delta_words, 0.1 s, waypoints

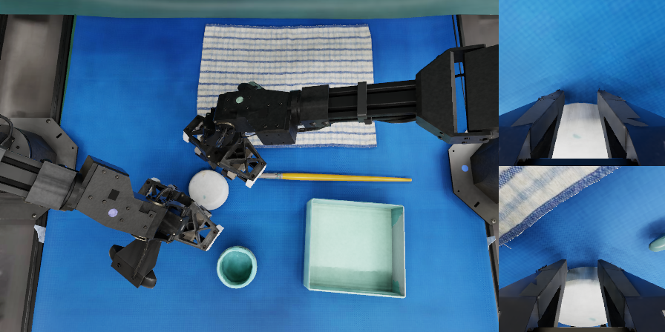R -64 650 142, -13 98 -16, 80 1 -60, 21. L -120 653 57, 8 99 13, -81 -1 59, 23. Camera 666, -1 98 22, 100 1 0

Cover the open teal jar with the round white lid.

R right 2 down 4 near 2 ccw 1 close 1 L left 1 tipaway 0 open 1
